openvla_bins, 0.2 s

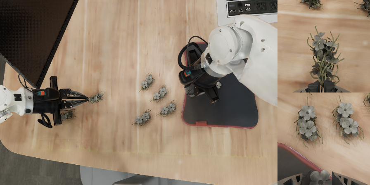R 148 -11 770, -24 38 89, -36 -89 29, 19. L -175 22 850, 85 -1 52, 16 96 -25, 3. Camera 842, -17 -23 -96

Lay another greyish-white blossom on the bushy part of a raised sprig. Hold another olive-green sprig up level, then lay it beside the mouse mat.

105 130 126 128 128 128 0 148 133 124 125 122 110 0
